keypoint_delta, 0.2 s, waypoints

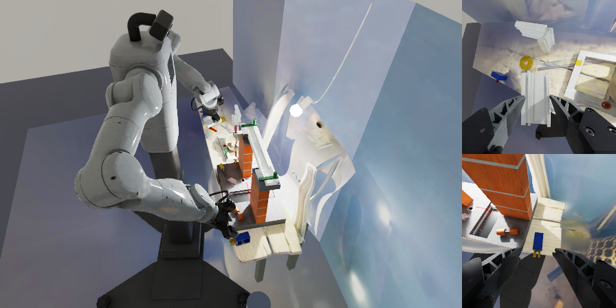R 1 927 589, 51 84 21, 38 -1 -92, 60. L -102 953 1293, 6 90 42, 56 32 -76, 45. Camera 1058, 0 69 73, 100 0 0

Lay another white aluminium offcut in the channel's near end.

R500500500498500504502500496 L507497446476487531527516462
